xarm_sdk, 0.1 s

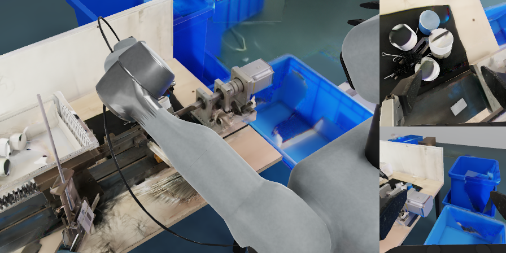R 420 -457 392, 89 36 -27, 38 -93 -1, 100. L 673 26 154, 28 -41 -87, -34 -89 31, 74. Camera -205 541 1077, 56 -40 -72, -58 -81 0
right.set_servo_cartesian([419.8, -456.7, 392.0, -178.9, -74.6, 21.0])
right.set_gripper_position(850)
left.set_servo_cartesian([673.3, 25.7, 154.1, 160.4, -22.7, -13.2])
left.set_gripper_position(627)

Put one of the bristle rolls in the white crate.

left.set_servo_cartesian([689.2, 24.0, 137.8, 159.5, -22.7, -12.4])
left.set_gripper_position(638)
